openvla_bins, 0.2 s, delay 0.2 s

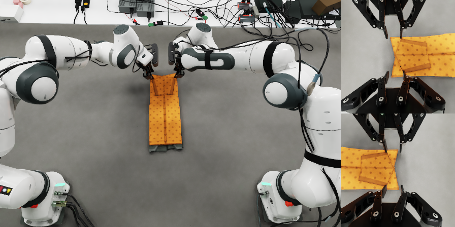R 30 -232 1174, -31 39 87, -3 -92 40, 49. L -108 -223 1167, 28 38 88, 4 91 -41, 49. Camera 1023, 3 -39 -92

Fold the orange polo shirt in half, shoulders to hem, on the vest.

128 128 128 129 128 129 25 128 128 128 128 128 129 26
